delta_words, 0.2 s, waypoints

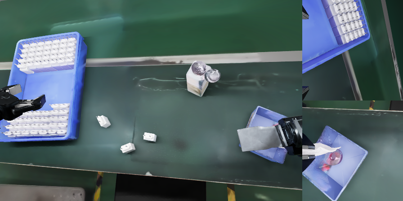R 252 571 46, 17 99 0, -9 2 100, 10. L -491 512 208, 26 70 66, 92 2 -39, 100. Camera 715, -19 94 29, 98 19 0

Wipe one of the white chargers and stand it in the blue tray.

R left 14 up 35 away 14 tipaway 1 cw 3 tipleft 3 close 10 L right 19 down 7 near 7 tipnear 3 cw 4 tipleft 3 close 4
